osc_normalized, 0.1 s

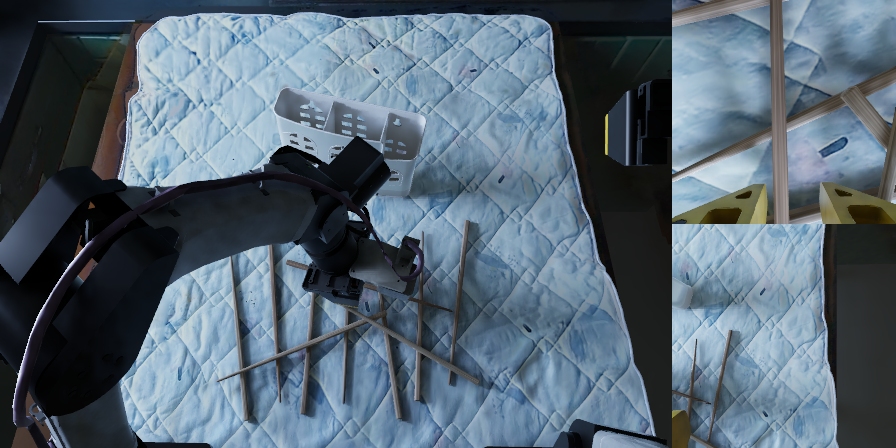R 277 -297 311, 47 3 -88, 3 -100 -2, 94. L 238 -15 21, -11 -30 -95, -96 28 2, 24. Camera -1 0 698, 44 2 -90, 1 -100 -2

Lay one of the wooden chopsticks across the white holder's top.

[0.000, 0.000, 0.000, 0.000, 0.000, 0.000, -1.00, -0.001, -0.001, -0.007, 0.004, 0.010, -0.004, 0.53]
